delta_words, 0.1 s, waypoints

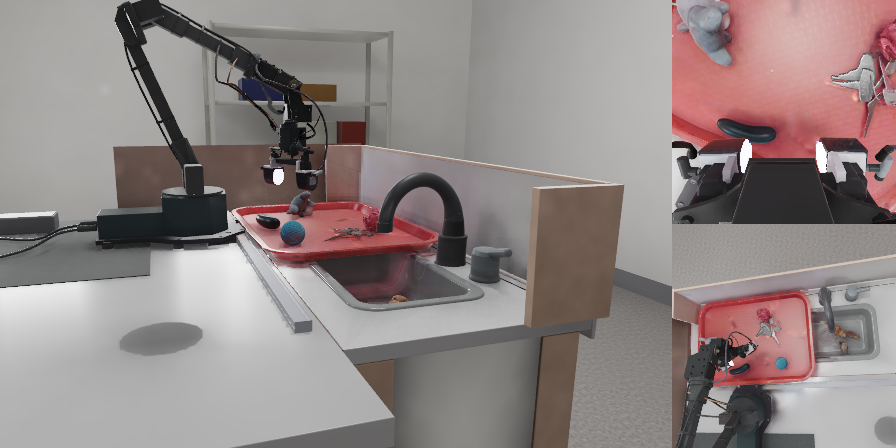R -83 123 974, 0 100 0, 75 0 -66, 53. Camera 221, 0 20 98, 100 -1 0

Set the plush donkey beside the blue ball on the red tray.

R left 5 up 3 away 44 ccw 10 open 1
